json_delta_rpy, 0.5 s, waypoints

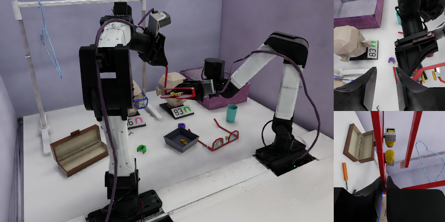R 250 38 221, -16 99 0, 33 6 94, 4. L 281 54 349, 10 -93 -35, -99 -5 -15, 29. Camera -466 417 610, 78 -39 -49, -45 -89 1

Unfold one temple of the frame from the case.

{"right": {"grip": 0.00}, "left": {"position": {"x": 38.5, "y": 12.6, "z": -1.2}, "rotation": {"roll": -1.7, "pitch": 23.1, "yaw": 6.5}, "grip": 0.32}}
